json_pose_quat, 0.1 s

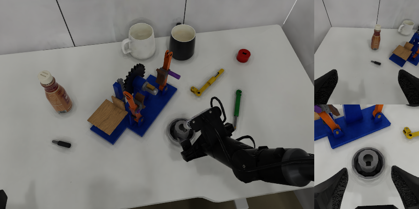R 282 -101 78, 62 34 -71, 47 -88 -1, 71. L 114 314 258, 87 3 -50, 6 -100 5, 98. Camera 24 15 687, 50 -4 -86, -8 -100 0
{"right": {"position": [0.282, -0.101, 0.078], "rotation": [0.096, -0.897, -0.225, -0.368], "gripper": 0.071}, "left": {"position": [0.114, 0.314, 0.258], "rotation": [0.005, 0.865, 0.038, 0.501], "gripper": 0.098}}

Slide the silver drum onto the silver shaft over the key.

{"right": {"gripper": 0.070}}
